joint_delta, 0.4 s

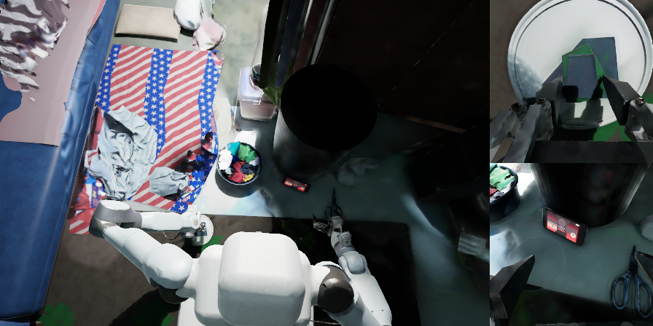R joints -122 48 42 113 33 -1 -6, 293 -340 219, 78 20 -59, 26 -97 0, 101. L joints 13 -34 91 -100 -119 5 -38, 192 274 25, 0 0 -100, 4 -100 0, 43. Camera 58 36 1570, 32 1 -95, 6 -100 1

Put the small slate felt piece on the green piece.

L494505499486497500489511
